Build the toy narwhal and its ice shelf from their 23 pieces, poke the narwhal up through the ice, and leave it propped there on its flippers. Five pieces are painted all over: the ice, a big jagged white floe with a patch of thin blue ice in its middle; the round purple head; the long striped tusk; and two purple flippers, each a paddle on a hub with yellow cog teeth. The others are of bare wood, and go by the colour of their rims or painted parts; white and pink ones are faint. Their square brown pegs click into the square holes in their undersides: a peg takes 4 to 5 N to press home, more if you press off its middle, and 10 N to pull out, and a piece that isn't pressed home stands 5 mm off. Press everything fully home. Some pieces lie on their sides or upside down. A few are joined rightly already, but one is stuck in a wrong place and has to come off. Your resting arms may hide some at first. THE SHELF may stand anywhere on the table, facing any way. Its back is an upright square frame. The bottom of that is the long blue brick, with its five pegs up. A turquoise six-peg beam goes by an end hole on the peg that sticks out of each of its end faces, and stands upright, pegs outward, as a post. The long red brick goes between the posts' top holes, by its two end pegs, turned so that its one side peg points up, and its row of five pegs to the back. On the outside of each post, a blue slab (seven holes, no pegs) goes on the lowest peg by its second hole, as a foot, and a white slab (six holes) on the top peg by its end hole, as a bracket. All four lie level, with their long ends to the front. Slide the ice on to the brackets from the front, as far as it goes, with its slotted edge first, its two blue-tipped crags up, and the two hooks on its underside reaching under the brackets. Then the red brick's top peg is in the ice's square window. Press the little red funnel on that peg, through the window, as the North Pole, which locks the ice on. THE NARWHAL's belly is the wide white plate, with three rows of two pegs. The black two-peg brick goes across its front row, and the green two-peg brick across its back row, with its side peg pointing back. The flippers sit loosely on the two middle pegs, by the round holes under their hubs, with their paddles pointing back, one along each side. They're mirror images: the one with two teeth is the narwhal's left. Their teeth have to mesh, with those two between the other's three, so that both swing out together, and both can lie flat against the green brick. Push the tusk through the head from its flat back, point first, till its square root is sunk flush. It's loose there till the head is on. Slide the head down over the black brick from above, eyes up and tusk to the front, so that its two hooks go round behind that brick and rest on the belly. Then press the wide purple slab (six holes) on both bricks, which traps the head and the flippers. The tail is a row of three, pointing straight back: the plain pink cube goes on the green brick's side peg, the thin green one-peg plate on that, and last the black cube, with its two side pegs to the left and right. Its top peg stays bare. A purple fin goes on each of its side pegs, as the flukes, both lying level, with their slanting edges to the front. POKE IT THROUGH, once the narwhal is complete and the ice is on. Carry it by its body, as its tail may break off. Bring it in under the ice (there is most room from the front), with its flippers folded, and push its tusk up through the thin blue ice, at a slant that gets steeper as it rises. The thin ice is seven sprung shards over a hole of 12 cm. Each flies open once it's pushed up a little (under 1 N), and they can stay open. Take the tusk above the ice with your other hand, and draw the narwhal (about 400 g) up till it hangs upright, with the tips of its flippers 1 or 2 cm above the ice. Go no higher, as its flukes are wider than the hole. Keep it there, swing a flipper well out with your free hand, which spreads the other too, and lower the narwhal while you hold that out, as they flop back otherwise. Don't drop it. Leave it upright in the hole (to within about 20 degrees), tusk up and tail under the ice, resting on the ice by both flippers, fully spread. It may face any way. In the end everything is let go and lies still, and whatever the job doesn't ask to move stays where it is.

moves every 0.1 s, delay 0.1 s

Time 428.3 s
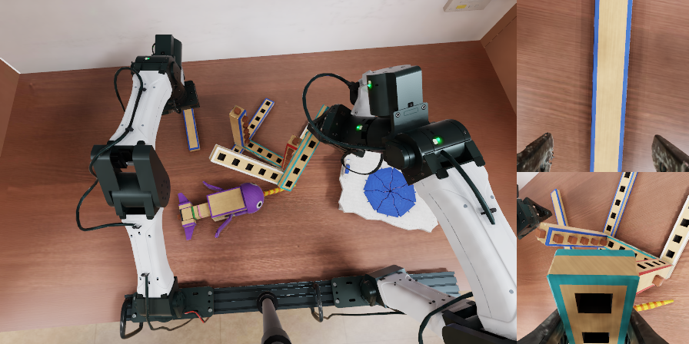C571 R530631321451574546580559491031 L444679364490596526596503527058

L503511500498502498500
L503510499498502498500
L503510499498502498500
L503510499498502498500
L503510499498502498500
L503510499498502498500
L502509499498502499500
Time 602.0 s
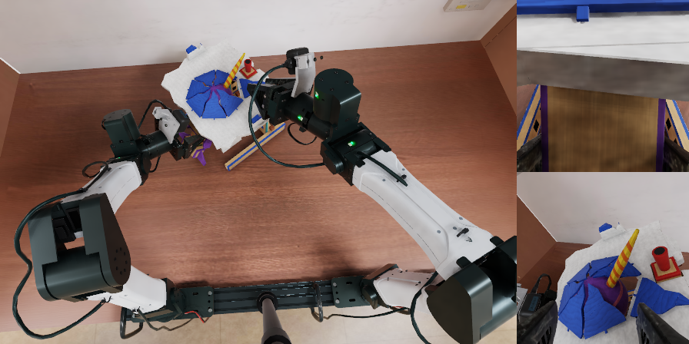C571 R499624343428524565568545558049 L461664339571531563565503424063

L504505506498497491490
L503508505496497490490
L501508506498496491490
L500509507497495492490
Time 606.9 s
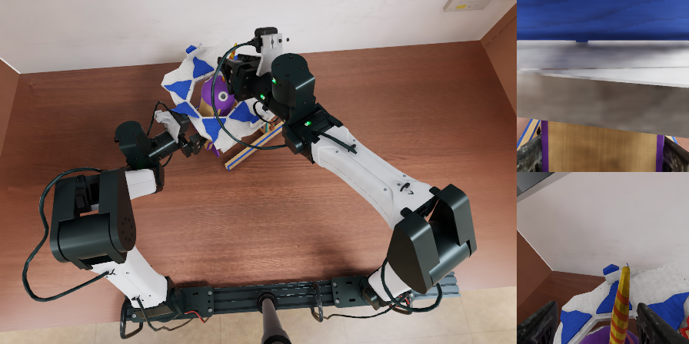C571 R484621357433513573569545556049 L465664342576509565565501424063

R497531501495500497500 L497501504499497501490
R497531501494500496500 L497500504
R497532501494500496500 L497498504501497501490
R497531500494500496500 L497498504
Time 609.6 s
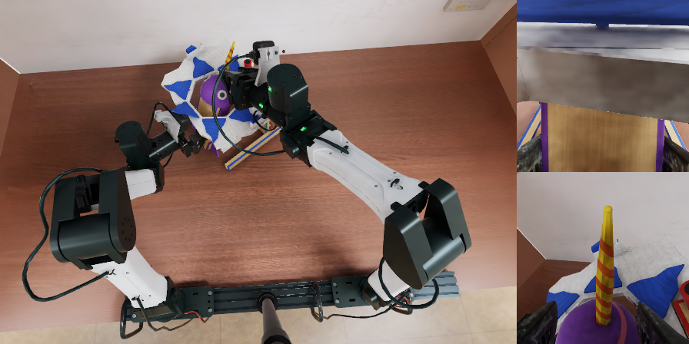C571 R485633353434521572572545553049 L464665343574510567567500426063

R515469488505499504500 L500498500
R507483496503499502500 L500498500
R504497499500500500500 L500498500
R502499500 L500498500
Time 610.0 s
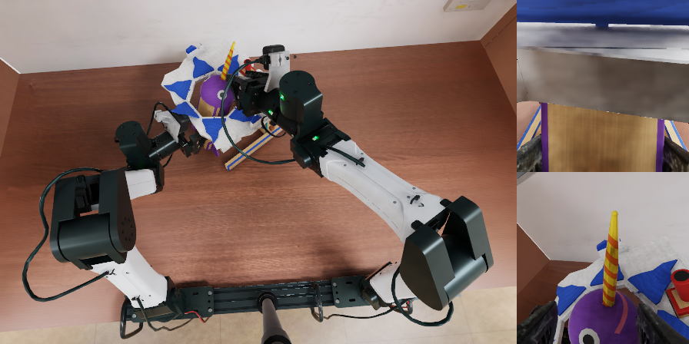C571 R488628351433517572571545555049 L464665343574510567567500426063

R502498500 L500498500
R501499500500500500500 L500498500
R500501500 L500498500
hold
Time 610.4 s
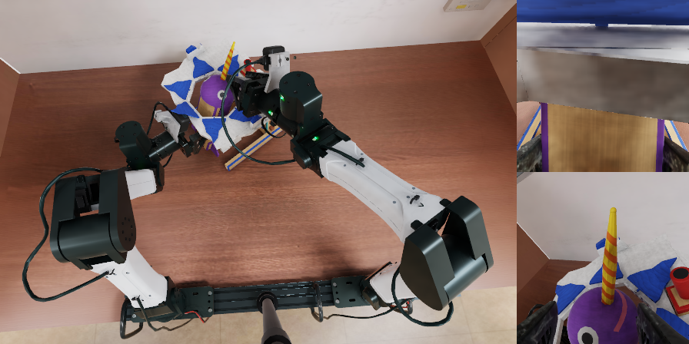C571 R488628351433517572571545555049 L464665343574510567567500426063

hold
hold
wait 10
R501495511500494499500
R502491520501489499500
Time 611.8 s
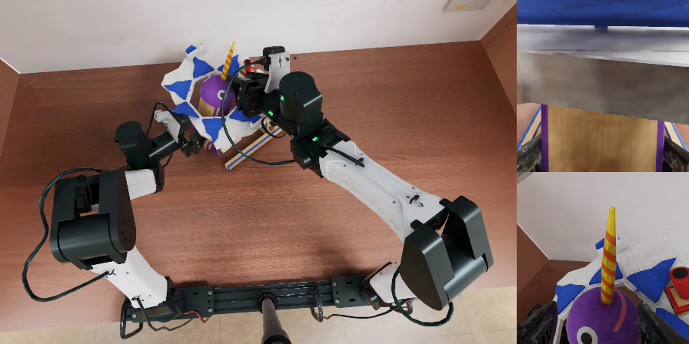C571 R488629351433518572571545555049 L464664343574510567567500426063

R491489522501490501500
R480485516502493503500
R473486511502495502500
R475488510502497502500
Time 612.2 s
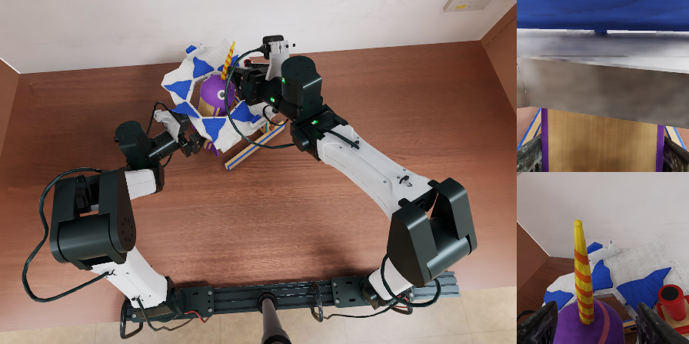C571 R486630359430519569568546557049 L464664343574510567567500426063

R477489509502497502500
R481488508502498502500
R488490505502498501500
R492492501
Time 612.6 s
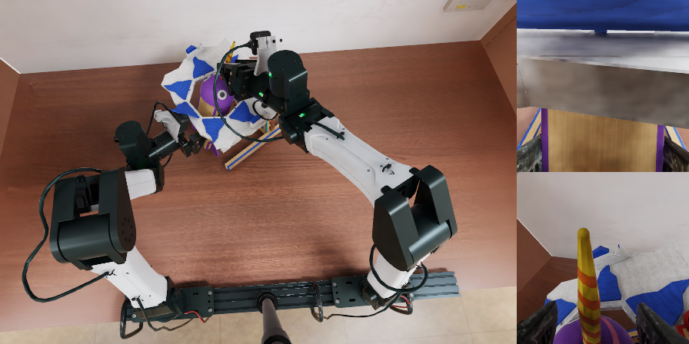C571 R481632362428519567567547558049 L464664343574510567567500426063

R495494499501499500500
R496496498
R496498498
R496500498500499500500
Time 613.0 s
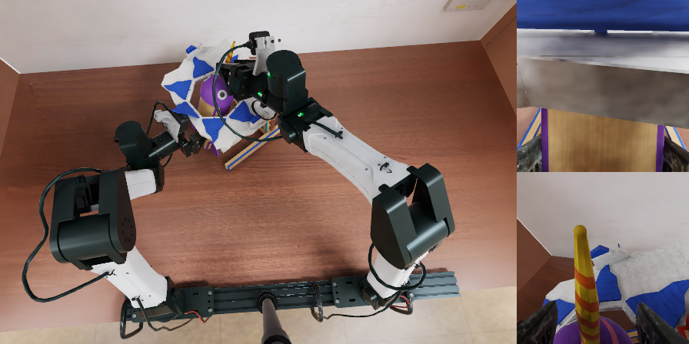C571 R481632362428519567567547558049 L464664343574510567567500426063

R496501497
R496503497
R496503497
R496502497
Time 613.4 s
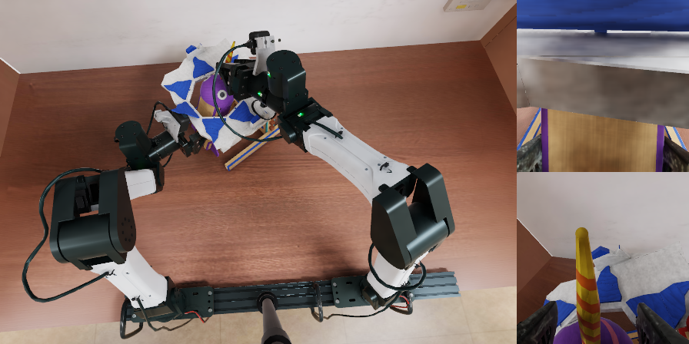C571 R481632362428519567567547558049 L464664343574510567567500426063

R496501497
R496501497
R496501497
R496501497
R496501497
R497501498
R498501499
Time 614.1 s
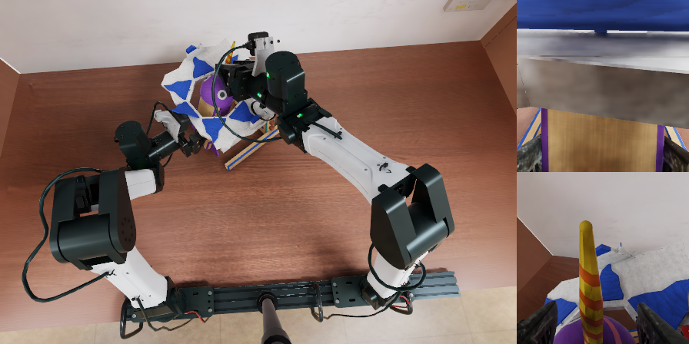C571 R480632361428519567566547558049 L464664343574510567567500426063

hold
R499500500500500500460
R499500500500500500460
R500500500500500500472
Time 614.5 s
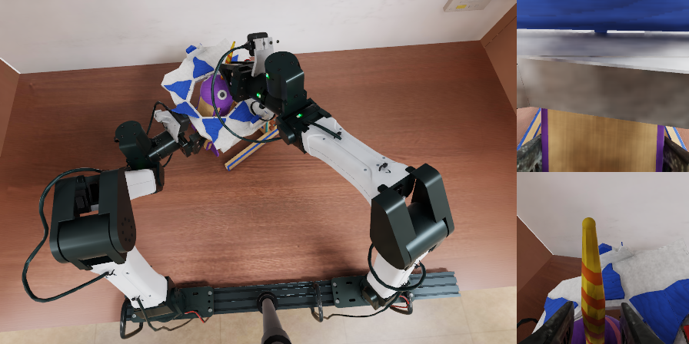C571 R480632361428519567566547558012 L464664343574510567567500426063

R500500500500500500488
R500500500500500500489
R500500500500500500489
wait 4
R501468498506499504490 L500501500500500500526
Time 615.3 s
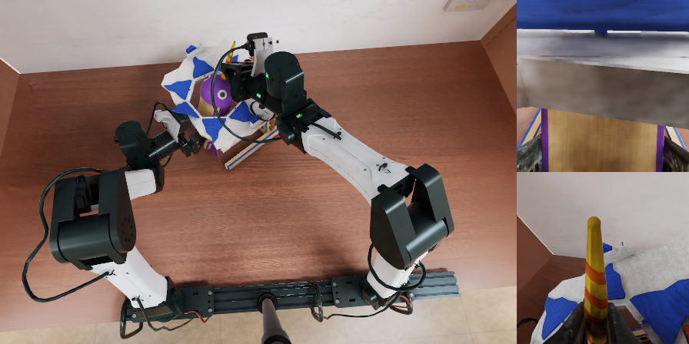C571 R480632361428519567566547558012 L464664343574510567567500426063

R501437497512499507490 L500503500500500500526
R501441497510499506490 L500506500500500500521
R502444497509499506490 L500517500496500499500
R502443497509499507490 L500524500495500499500
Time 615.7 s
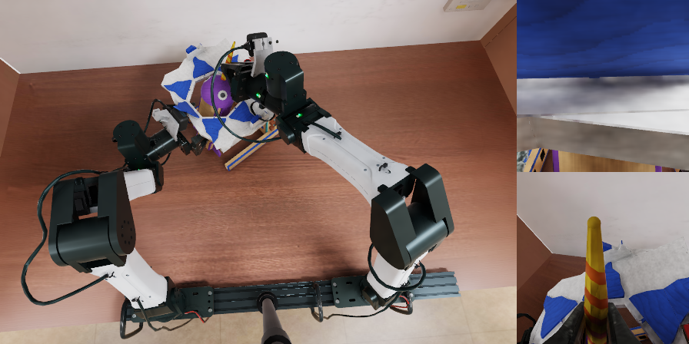C571 R480633361428521566567546558011 L464661343574507567567506426088

R501440497510499507490 L500528500494500499500
R501439497511499507490 L478528485493499499500
R501438497511499508490 L455527471491497499500
R500436495515500502490 L443529457491498498500
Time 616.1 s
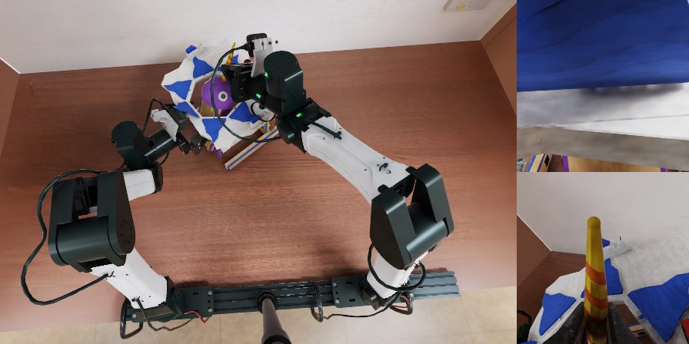C571 R480634361428522566567547557011 L459662341573507568568506427088

R498434494519500496490 L446524451494500499500
R497432493521500493490 L464504469497502500500
R497428492522500492490 L476485488500503502500
R497422492523500493490 L480465499501501503495
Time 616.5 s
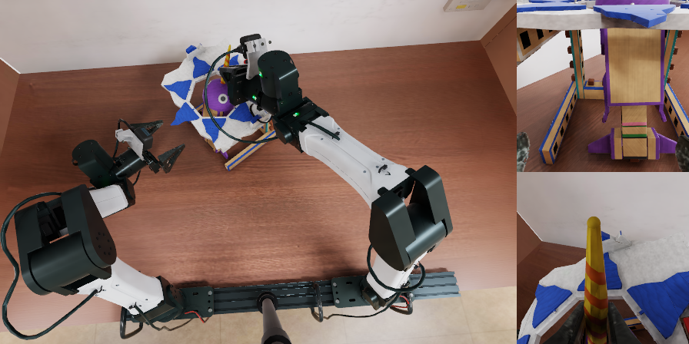C571 R478634360431528567572535560011 L443661331570510570570502429088

R497418490524500494490 L477454502501499504495
R497416488525501494490 L470449500499494505493
R497413487526501494490 L467446500497491506495
R498408486525501495490 L471443498498490507493
